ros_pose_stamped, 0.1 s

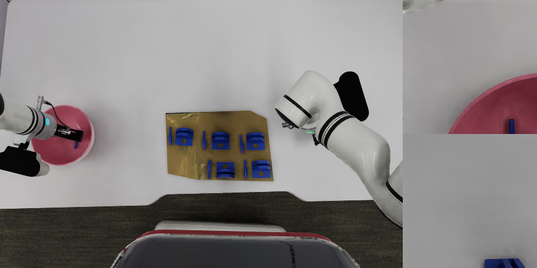R 333 -236 24, 8 -35 -93, -98 -21 0, 19. L 310 368 29, 4 -10 -99, 20 98 -9, 8. Camera 143 7 861, 21 5 -98, 1 -100 -5
right_pose: {position: {x: 0.3332, y: -0.2363, z: 0.0243}, orientation: {x: 0.766, y: -0.616, z: 0.141, w: 0.113}}
right_gripper: {position: 0.0192}
left_pose: {position: {x: 0.3104, y: 0.3685, z: 0.0290}, orientation: {x: 0.099, y: 0.994, z: -0.049, w: 0.025}}
left_gripper: {position: 0.0075}

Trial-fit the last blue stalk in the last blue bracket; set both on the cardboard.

right_pose: {position: {x: 0.3318, y: -0.2375, z: 0.0337}, orientation: {x: 0.766, y: -0.617, z: 0.141, w: 0.116}}
right_gripper: {position: 0.0000}
left_pose: {position: {x: 0.3090, y: 0.3703, z: 0.0468}, orientation: {x: 0.100, y: 0.994, z: -0.048, w: 0.024}}
left_gripper: {position: 0.0000}
